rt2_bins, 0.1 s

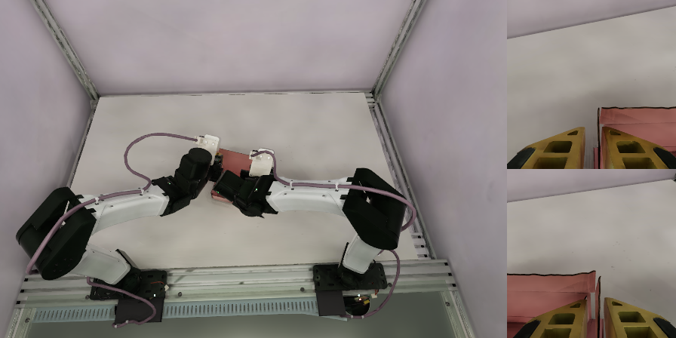R 289 -76 154, 87 -24 -44, -26 -97 0, 9. L 336 68 157, 85 -28 -45, -32 -95 -2, 9. Camera -179 -23 900, 53 -3 -85, -4 -100 1

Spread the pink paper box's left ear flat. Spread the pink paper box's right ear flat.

0 128 128 128 128 128 128 237 128 128 128 128 128 129 239
